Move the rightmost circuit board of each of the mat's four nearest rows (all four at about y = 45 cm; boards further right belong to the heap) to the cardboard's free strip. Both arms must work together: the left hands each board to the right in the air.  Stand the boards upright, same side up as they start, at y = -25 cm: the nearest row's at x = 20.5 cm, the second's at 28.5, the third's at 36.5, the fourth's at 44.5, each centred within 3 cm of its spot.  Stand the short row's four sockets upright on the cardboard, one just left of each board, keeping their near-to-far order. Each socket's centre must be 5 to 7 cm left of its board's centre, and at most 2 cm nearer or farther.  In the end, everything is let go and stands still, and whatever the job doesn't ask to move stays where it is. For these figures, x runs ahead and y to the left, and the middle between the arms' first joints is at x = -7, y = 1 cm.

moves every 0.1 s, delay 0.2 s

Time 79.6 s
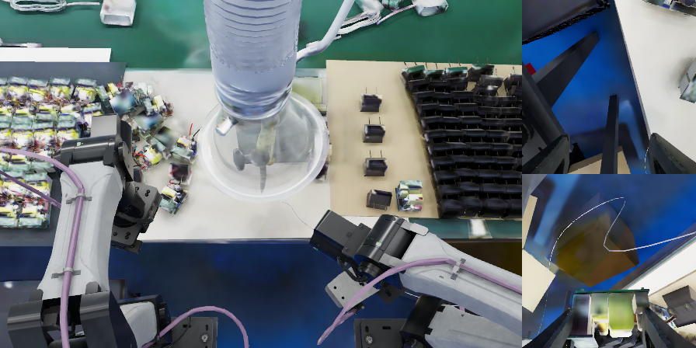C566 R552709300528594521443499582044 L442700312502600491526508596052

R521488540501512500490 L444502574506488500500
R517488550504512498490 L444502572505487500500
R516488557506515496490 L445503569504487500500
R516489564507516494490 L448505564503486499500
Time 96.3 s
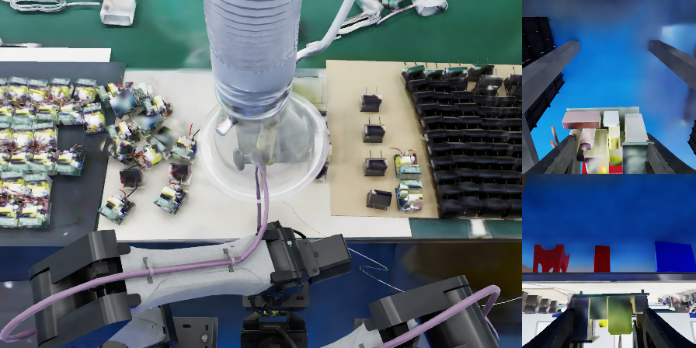C566 R502714280501573569400501500045 L502713285499600499600501501042

hold
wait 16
L499501501500500501519
L499501501500500501519
R501502495 L499494500499500500513
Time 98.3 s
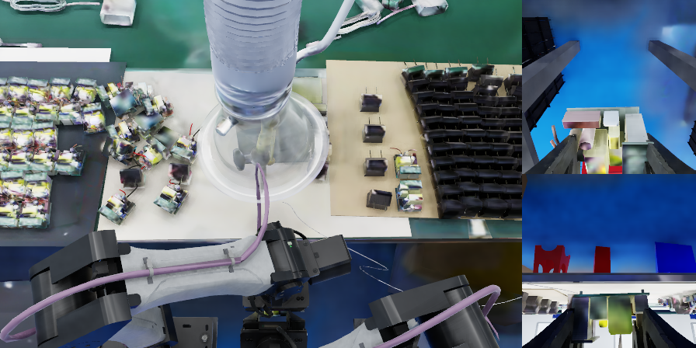C566 R502714280501573568400502500045 L502713285499600500600501501044

R498506488500502503490 L502485499
R507507489498507503490 L496479501498494499500
R517508492495511503490 L490473502499489498500
R540508502489522502490 L474474507499476498500
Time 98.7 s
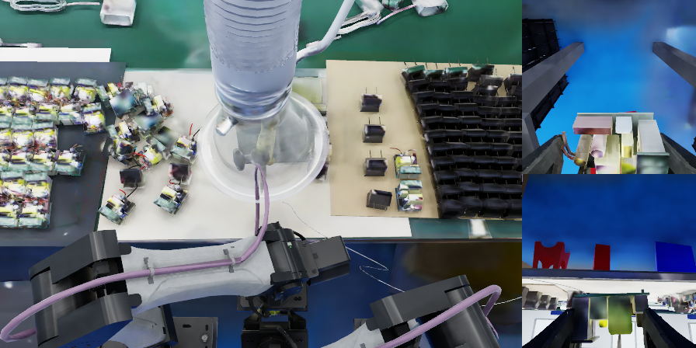C566 R502713280501572569400503498045 L500713286496600500600503501060

R560507510484531502490 L457476510499465499500
R582509516477540502490 L437481511498455502500
R602516515471546498490 L414488509496449510500
R624522514467549491490 L396496504491450519500
